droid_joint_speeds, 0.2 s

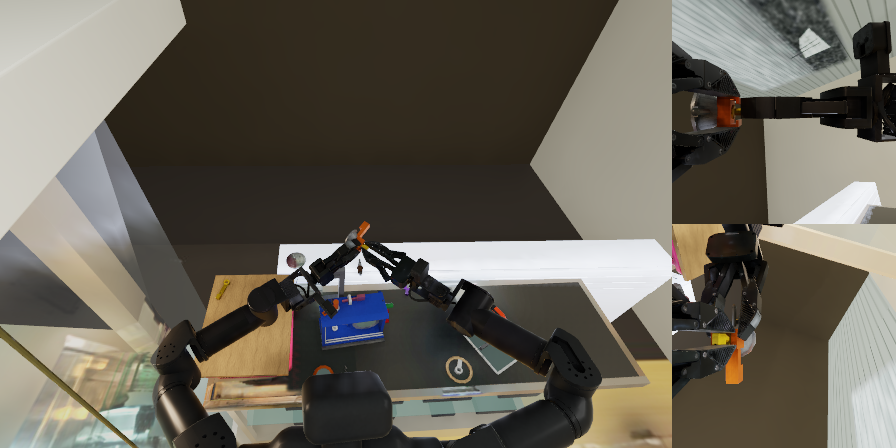R joints -103 -72 110 -115 -67 -17 1, 557 -105 385, 66 75 3, 70 -63 32, 16. L joints -68 41 -74 -100 -28 0 16, 571 -77 378, 51 -81 30, 27 -18 -95, 38. Camera -85 24 1179, 68 -4 -73, -3 -100 2

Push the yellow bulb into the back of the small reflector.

[0.01, 0.01, 0.00, 0.04, -0.01, -0.03, 0.07, 0.73, 0.00, 0.00, 0.00, 0.00, 0.00, 0.00, 0.00, 1.00]
